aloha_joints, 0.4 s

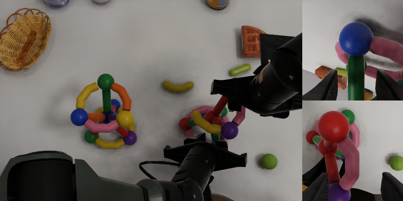R joints 33 81 -59 -2 67 45, 222 -164 194, 8 6 -100, -13 -99 -7, 50. L joints -82 124 -63 90 35 21, 193 -119 58, 63 -38 -67, 17 92 -36, 36. Camera -2 4 805, 36 1 -93, 2 -100 -1
[-1.429, 2.157, -1.099, 1.572, 0.619, 0.372, 0.36, 0.583, 1.416, -1.029, -0.040, 1.167, 0.782, 0.50]

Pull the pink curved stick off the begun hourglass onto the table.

[-1.400, 2.196, -1.139, 1.601, 0.594, 0.351, 0.37, 0.583, 1.416, -1.029, -0.040, 1.167, 0.782, 0.50]
